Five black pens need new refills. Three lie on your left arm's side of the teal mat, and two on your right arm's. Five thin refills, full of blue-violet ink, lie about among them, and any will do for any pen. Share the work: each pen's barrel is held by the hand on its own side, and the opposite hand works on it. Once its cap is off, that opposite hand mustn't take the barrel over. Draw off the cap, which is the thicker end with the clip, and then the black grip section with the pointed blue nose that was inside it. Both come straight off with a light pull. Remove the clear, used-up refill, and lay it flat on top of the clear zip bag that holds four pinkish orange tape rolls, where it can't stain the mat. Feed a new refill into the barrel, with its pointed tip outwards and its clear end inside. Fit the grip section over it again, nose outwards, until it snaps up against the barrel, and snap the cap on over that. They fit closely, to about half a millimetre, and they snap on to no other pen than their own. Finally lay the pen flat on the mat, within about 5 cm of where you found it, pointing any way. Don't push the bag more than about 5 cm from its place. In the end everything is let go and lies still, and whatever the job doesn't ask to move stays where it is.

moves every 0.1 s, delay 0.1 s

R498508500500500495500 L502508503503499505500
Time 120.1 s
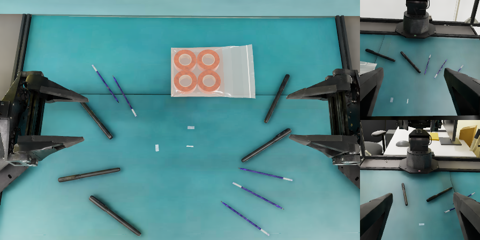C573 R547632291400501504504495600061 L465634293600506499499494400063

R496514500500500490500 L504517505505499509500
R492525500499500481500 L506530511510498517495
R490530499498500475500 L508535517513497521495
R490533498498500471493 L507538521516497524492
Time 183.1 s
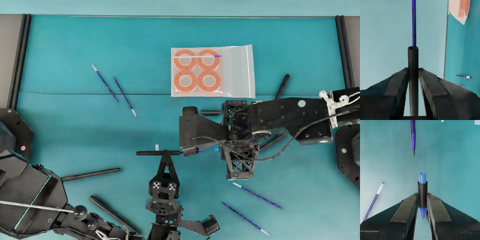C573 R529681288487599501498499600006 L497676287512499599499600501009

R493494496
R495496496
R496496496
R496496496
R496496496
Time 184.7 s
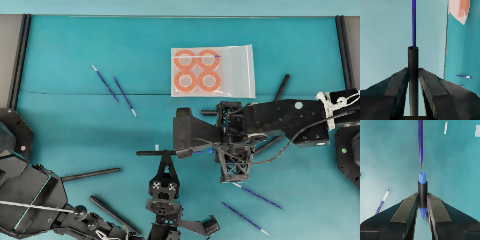C573 R525679286485599501497499600006 L497676287512499599499600501009

R493500499
R493499499
R493501499
R492500500
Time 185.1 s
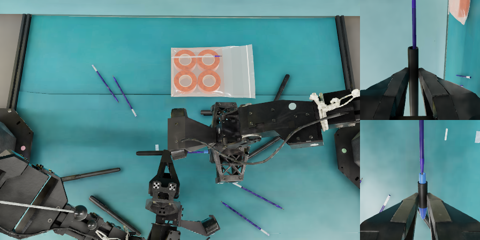C573 R523679286485599501497499600006 L497676287512499599499600501009

R493499500
R494500500
R492499500
R493500500
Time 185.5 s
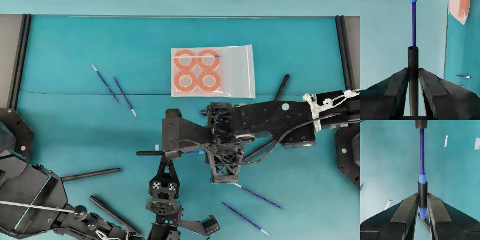C573 R520679286485599501497499600006 L497676287512499599499600501009

R493499500
R492499500
R493499500
R492498500
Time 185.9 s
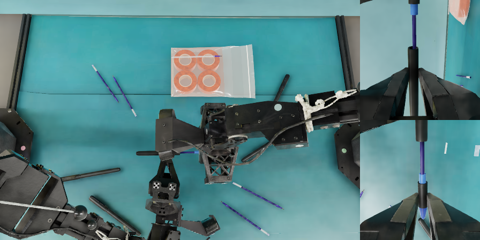C573 R518679286485599501497499600006 L497676287512499599499600501009

R492498500
R493499500
R494499500
R493499500
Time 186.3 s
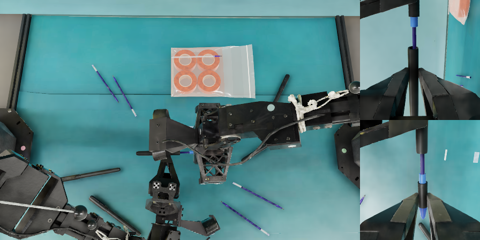C573 R515679286485599501497499600006 L497676287512499599499600501009

R493498500
R493498500
R492498500
R493498500
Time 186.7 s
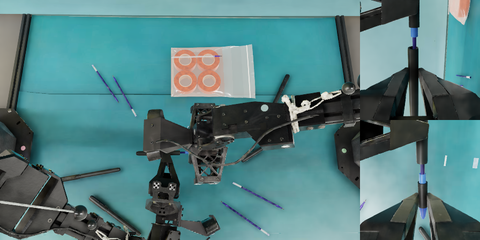C573 R513679286485599501497499600006 L497676287512499599499600501009

R496498500
R498498500
R499498500
hold
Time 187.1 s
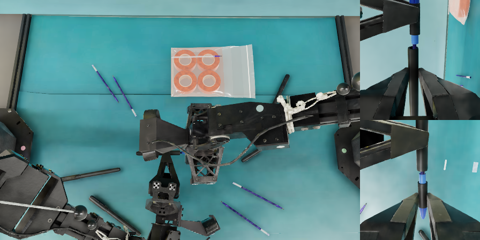C573 R512679286485599501497499600006 L497676287512499599499600501009

hold
R500498500
hold
R498498500
R497498500
R496499500
R495500500
R495501500
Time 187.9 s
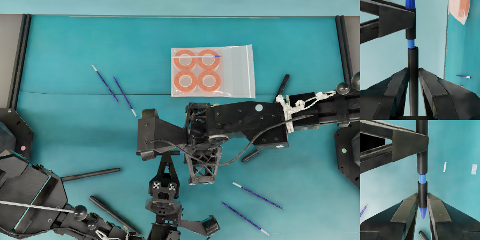C573 R510678286485599501497499600006 L497676287512499599499600501009

R495502500
R494500500
R493500500
R493500500
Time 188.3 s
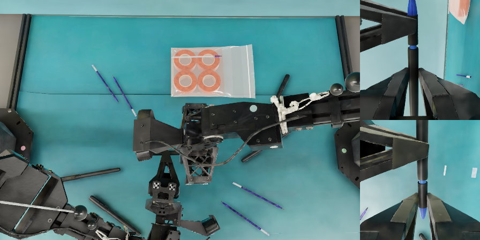C573 R509679286485599501497499600006 L497676287512499599499600501009

R494500500
R495499501
R496499500
R496499500
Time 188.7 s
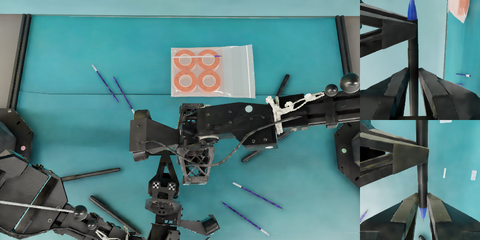C573 R508679286486599501497499600006 L497677287511500599499600500009

R496500500
R496499500
R497500500
R497500500 L502498499
R497500500
R496498500 L502499499
R496499500
R496498501
R498500500
R497499500 L502499499
R497500500
R497499500
R498499500500500501515
R501500500500500501515
R499489500500500501515
R500480500500500500506
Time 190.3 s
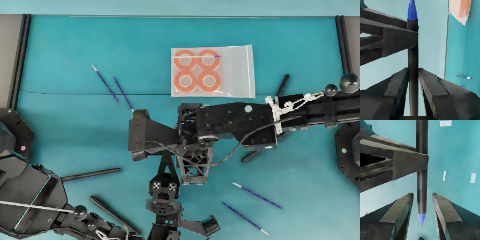C573 R507679286485599501497499600020 L497676287512499599500600501009

R500478515500500500505
R500481529
R508493548500501499500
R517505561500502497500
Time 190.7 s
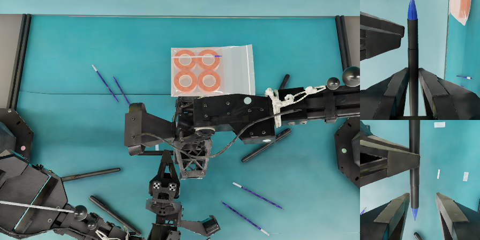C573 R506675290486599500496499600026 L497676287512499599500600501009

R531520559500504493500
R541529551500504491500
R542536540500503491500
R539540534500503491500
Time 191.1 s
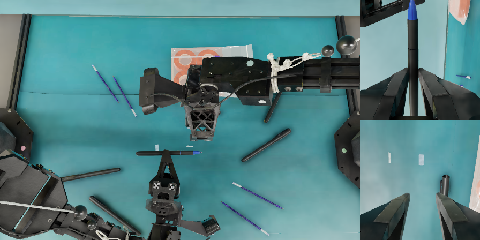C573 R515683309494600501499499600026 L497676287512500599500600501009

R527538522500502494500
R518539512500501496500
R511532504
R509525501
